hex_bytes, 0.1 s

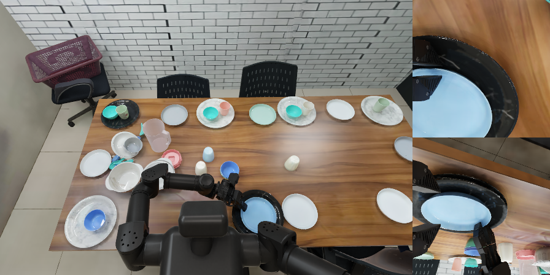R 328 1165 164, -34 55 76, -22 -83 51, 49. L 183 1234 336, 40 90 -16, 84 -43 -32, 15. Camera 1273, -1 84 55, 100 1 0

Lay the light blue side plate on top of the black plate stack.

8008008008008008008988038037B1800800800D9B
